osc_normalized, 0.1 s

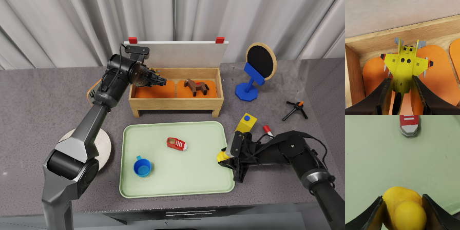R 249 -168 66, 23 60 -76, 94 -35 0, 38. L 503 80 151, 56 -15 -82, -27 -96 0, 19. Camera 4 -2 722, 53 0 -85, -2 -100 -1

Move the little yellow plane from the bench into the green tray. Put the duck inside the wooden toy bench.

[0.056, 0.024, 0.051, 0.003, -0.001, -0.067, 0.32, -0.059, 0.016, 0.005, 0.001, -0.001, -0.017, 0.70]
